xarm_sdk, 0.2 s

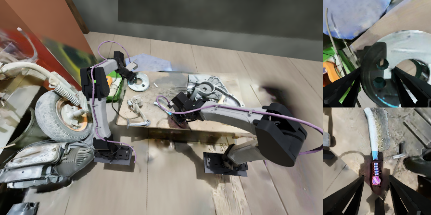R 223 -48 72, 29 29 -91, 71 -71 1, 52. L 558 309 31, 40 -21 -89, -55 -83 -5, 64. Camera -81 -17 720, 48 9 -87, 9 -99 -5
right.set_servo_cartesian([223.4, -47.8, 71.9, 179.7, -24.4, 45.3])
right.set_gripper_position(492)
left.set_servo_cartesian([557.7, 308.6, 31.1, -176.7, -26.8, -35.2])
left.set_gripper_position(611)

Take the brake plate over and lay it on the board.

right.set_servo_cartesian([223.4, -47.9, 71.9, 179.7, -24.4, 45.2])
right.set_gripper_position(489)
left.set_servo_cartesian([541.2, 297.7, 8.9, -181.8, -24.4, -34.6])
left.set_gripper_position(222)
